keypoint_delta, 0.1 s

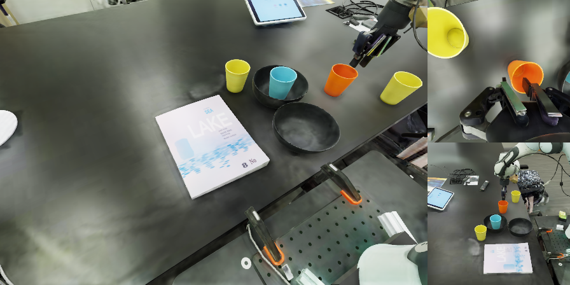R 463 362 579, -13 99 -4, -94 -13 -30, 38. Camera 469, 3 81 59, 100 -3 0

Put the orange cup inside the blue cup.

R496528499500498504509502506
